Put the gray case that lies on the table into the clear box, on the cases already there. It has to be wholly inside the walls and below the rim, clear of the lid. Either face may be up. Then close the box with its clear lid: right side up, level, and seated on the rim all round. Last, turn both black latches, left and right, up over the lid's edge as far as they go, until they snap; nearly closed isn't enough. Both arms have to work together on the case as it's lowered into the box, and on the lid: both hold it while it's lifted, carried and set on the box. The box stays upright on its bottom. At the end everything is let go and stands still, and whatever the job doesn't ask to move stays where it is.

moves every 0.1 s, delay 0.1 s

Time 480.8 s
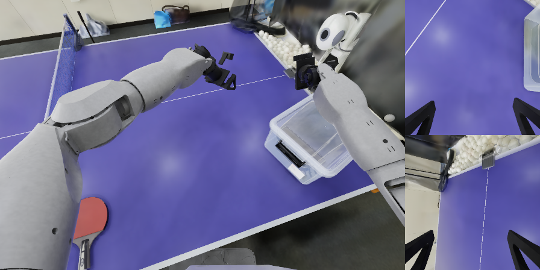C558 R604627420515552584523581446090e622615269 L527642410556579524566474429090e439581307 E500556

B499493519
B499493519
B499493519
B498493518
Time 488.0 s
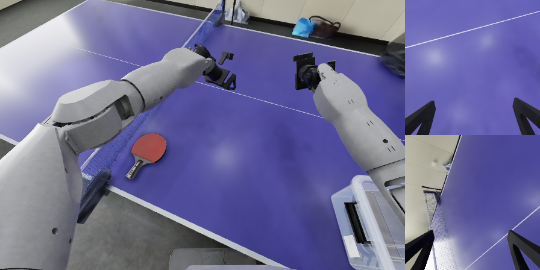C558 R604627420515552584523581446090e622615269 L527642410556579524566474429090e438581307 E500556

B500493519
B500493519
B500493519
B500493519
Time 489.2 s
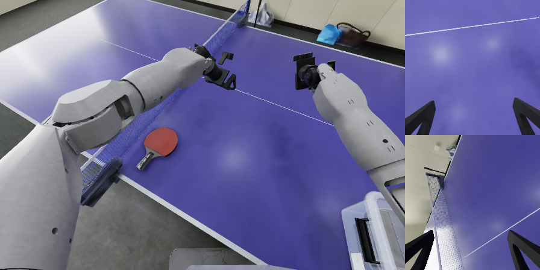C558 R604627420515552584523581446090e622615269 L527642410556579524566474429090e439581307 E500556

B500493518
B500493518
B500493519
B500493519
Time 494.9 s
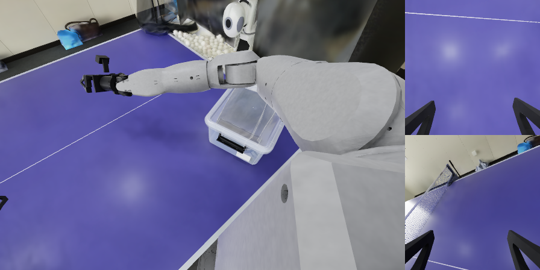C558 R380631407412525540547548574090e535598375 L343642277486579560581474553090e429581172 E420556

R527502519513491495500e525477515
R528503518513491494500e524476515 L500502500
R528503517514491493500e523474514
R528503515514490492500e522472513
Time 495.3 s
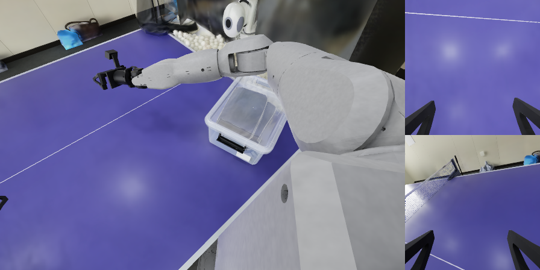C558 R390631413409524533539530587090e544588380 L343642277486579560581474553090e429581172 E420556

R528503513513490491500e521471512 L500502500
R529503512512489491500e519469512 L500502500
R529504510512488491500e518468511
R529504510512489490500e516467510
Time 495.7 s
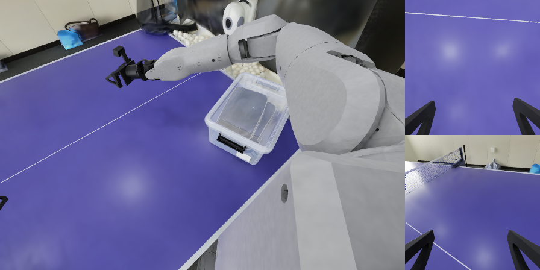C558 R401631417407529523527510596090e551577385 L343642277486579560581474553090e429581172 E420556

R530505509512489488500e514466508 L500502500
R530505506511488488500e513465507
R531506506510487487500e511464506
R531506506510487487500e509463505
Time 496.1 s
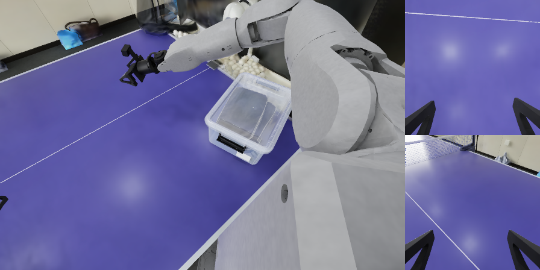C558 R412633419410542512510493599090e556563388 L343642277486579560581474553090e429581172 E420556

R532505506510488487500e507463504
R530498506510487487500e505461503
R528492506510487487500e502459502
R533496507511486484500e500455501
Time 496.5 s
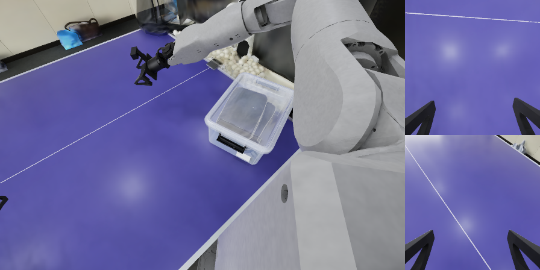C558 R421634421415552505496483598090e558552389 L343642277486579560581474553090e429581172 E420556

R549514503511483477500e498449500
R554517503511483474500e496448499
R550509505510484476500e493449497
R543500508509486479500e491453496
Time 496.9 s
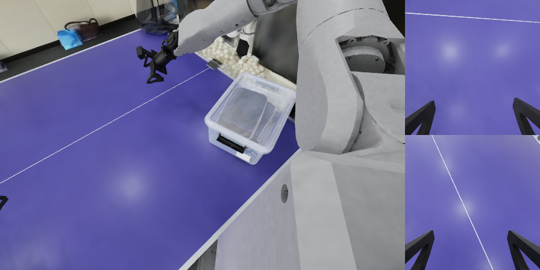C558 R438637422432573496469476592090e557536389 L343642277486579560581474553090e429581172 E420556

R536497508508488482500e490460495
R534499506507490483500e489466494
R535500504506491482500e488468494
R535499504505491482500e487469493
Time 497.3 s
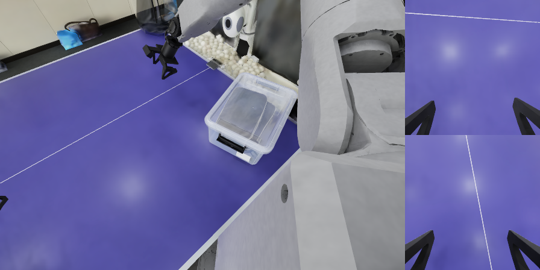C558 R449634425449586496452476584090e554522387 L343642277486579560581474553090e429581172 E420556

R534496505505491483500e486470492
R532493507506492483500e485471491
R531491506506492483500e483472490
R530491506505493483500e482474490
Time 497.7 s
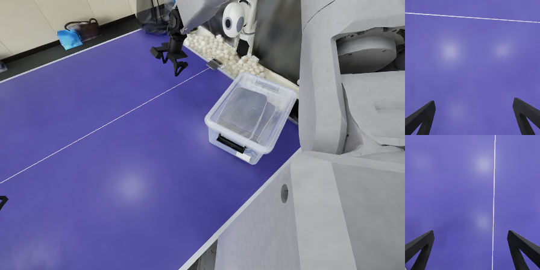C558 R464632427474597498436485575090e548509383 L343642277486579560581474553090e429581172 E420556

R530490506505493483500e482476490
R528489507505494483500e481478489
R526488506504494483500e481479489
R524487506504495484500e481481489
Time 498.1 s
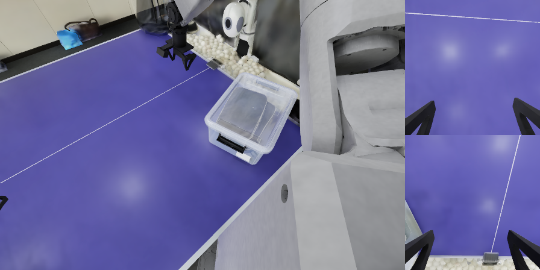C558 R476627429497600502427497568090e541500379 L343642277486579560581474553090e429581172 E420556

R523486506505495485500e481482488
R520485505505495486500e481482488
R519484504504496486500e481484488
R518485504504496486500e482487489
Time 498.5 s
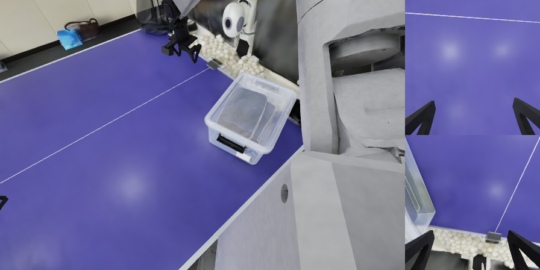C558 R483620431516598508423508564090e534493375 L343642277486579560581474553090e429581172 E420556

R517485505504497487500e483488489
R515486504504497488500e483489489
R513486503503497489500e484490490
R511487502503497489500e485492490
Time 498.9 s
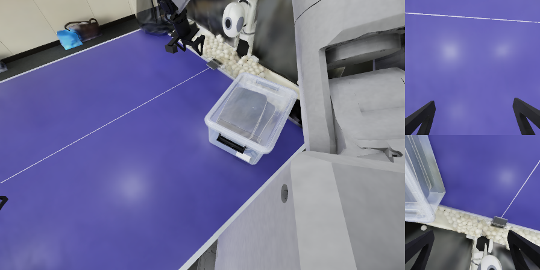C558 R489614433532594514423517561090e528488371 L343642277486579560581474553090e429581172 E420556

R510487503503498490500e486493491
R509489502503498491500e487494491
R508490502503498492500e488495492
R507491501502499493500e489495492
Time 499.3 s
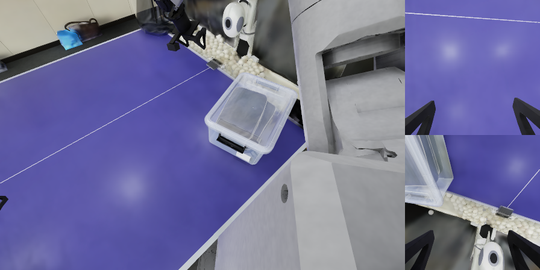C558 R492609434542589519423524559090e523485368 L343642277486579560581474553090e429581172 E420556

R506492501502499494500e491497494
R504494501502499495500e493498495
R504495500501499496500e494498496
R503497499501499497500e495499497
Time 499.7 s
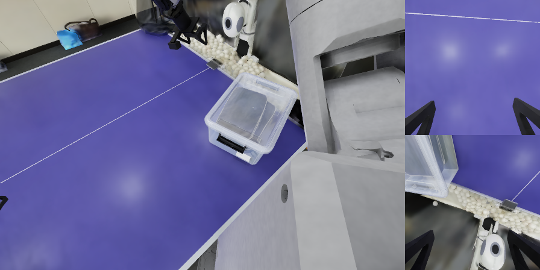C558 R494606434547586521424527559090e521483366 L343642277486579560581474553090e429581172 E420556

R502499500e497500498
Re498502499
R501502500
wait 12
B497495501
B494491502
B491488503
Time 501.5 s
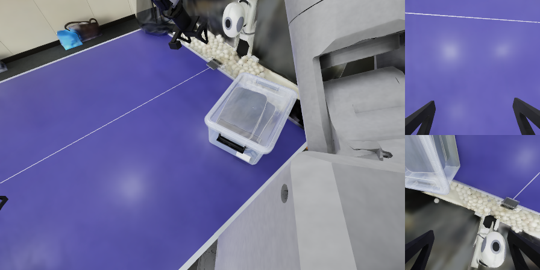C558 R495605434549584522424529559090e520483365 L343642277486579560581474553090e430581173 E420556

B489485503
B489485503
B489484503
B489485504
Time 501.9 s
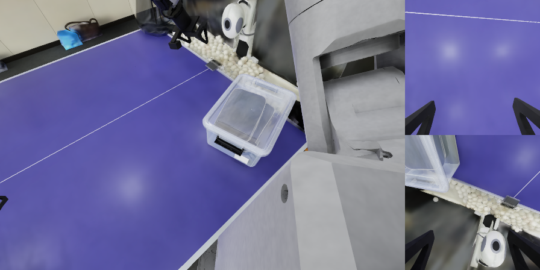C558 R495605434549584522424529559090e519483365 L343642277486579560581474553090e429581172 E420556

L500502499 B489485503
B489485503
B489484503
B489484504
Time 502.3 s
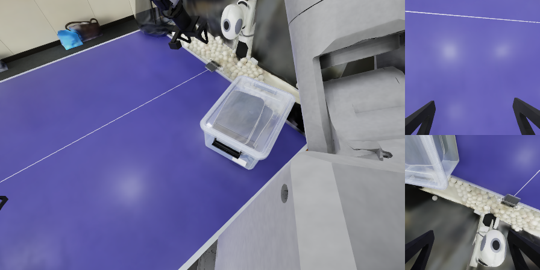C558 R495605434549584522424529559090e519483365 L343642277486579560581474553090e429581172 E420556

B489484504
B489484504
B489484503
B489485503
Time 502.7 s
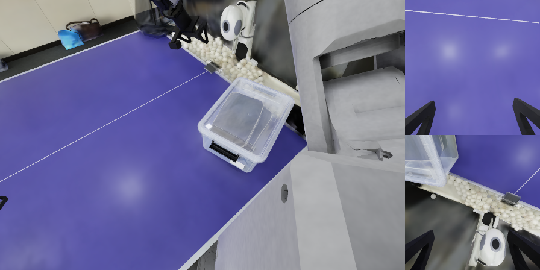C558 R495605434549584522424529559090e520483365 L343642277486579560581474553090e429581172 E420556

B489485503
B489485504
B489484504
B489484503
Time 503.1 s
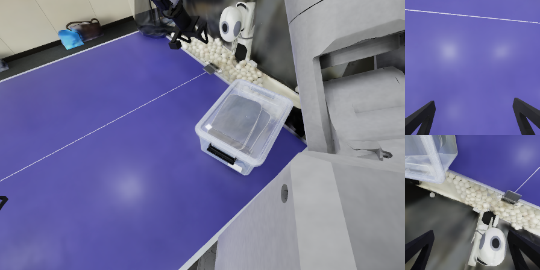C558 R495605434549584522424529559090e520483365 L343642277486579560581474553090e429581172 E420556

B492488502
B495492501
hold
hold
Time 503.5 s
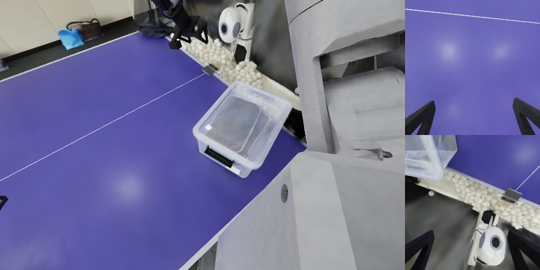C558 R495605434549584522424529559090e519483365 L343642277486579560581474553090e429581172 E420556

hold
hold
R505503499499502499500 L514501505501503500500
R510505498498503499500 L529500510501506499500
R512507498498503500500 L535500511501507498500
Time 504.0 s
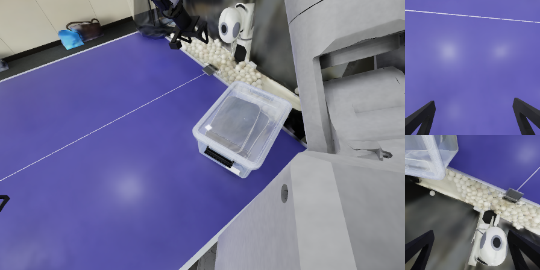C558 R496605434550584521425530560090e520483365 L347641279489579561583474549090e430581170 E420556

R512508497497503500500 L536501510501507498500
R512509497497503500500 L535501510501507498500
R511508497497503500500 L536501510501507498500e498494488
R507506498498502501500 L526501507501504499500e497491491
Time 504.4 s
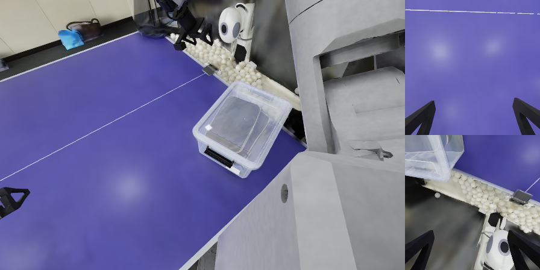C558 R501607434552584517428532562090e521484366 L362641284497578563587470540090e430581166 E420556

R507507497498502501500 L524498507500505500500
R509507497497503501500 L526492510502506500500
R512508496497503500500 L532495511501507499500
R509507498498502500500 L525499509501505499500
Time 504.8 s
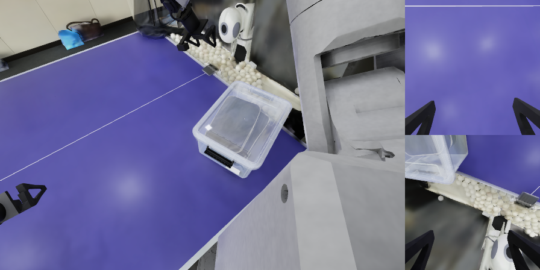C558 R505609433553584512430534563090e523484368 L373638288502577564590470533090e430579163 E420556

R507507498498502500500 L526501508501505499500
R508507497497503501500 L532501509500506498500e499497497
R510508496497503501500 L537501510500507498500e499496498
R509507498498503500500 L525500508500505499500
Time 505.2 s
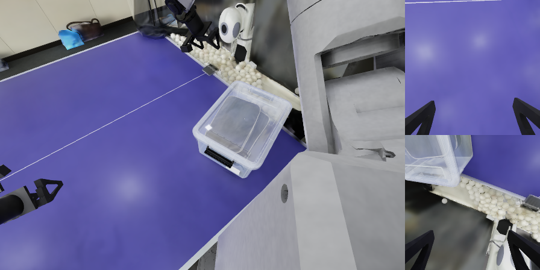C558 R509611432553584508433536564090e525485369 L386640291510577563591468526090e430579162 E420556

R508506498498503500500 L524496510501505499500
R509507497497503501500 L529497511501506499500
R511508497497503501500 L537498513501508499500
R508506499 L527499509501506499500
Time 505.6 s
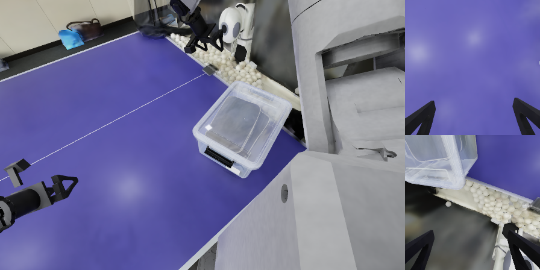C558 R513612431554584504435538566090e526486370 L396637295515576564592466518090e430579162 E420556

R507506498498502500500 L526501508500505499500
R508506498498503500500 L531500510500506499500
R510507498497503501500 L538500513500508498500
R508506499498502501500 L530501511500506498500
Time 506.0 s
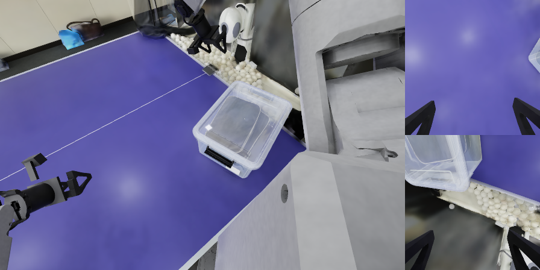C558 R516614430554584500437540567090e528487371 L407636298521575563593465511090e430579162 E420556

R508506498498503501500 L528501510500506499500
R508507498498503501500 L533500511501507499500
R510507498498503501500 L538500512500508498500
R508506499498503500500 L530500511500506498500
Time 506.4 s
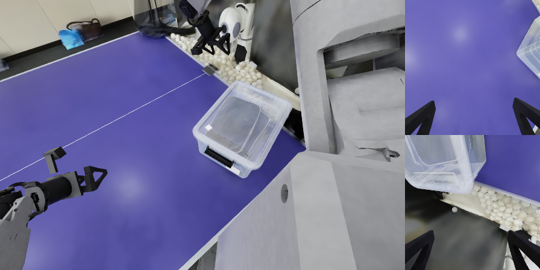C558 R520616430554584496440542568090e530488372 L418635302528574561593463503090e429579164 E420556

R507506498498503500500 L529501511500506499500
R508507498498503501500 L533501511500506499500e498499510
R510508498497503501500 L539501512500507498500e498499512
R508507499498502501500 L531499511500506498500
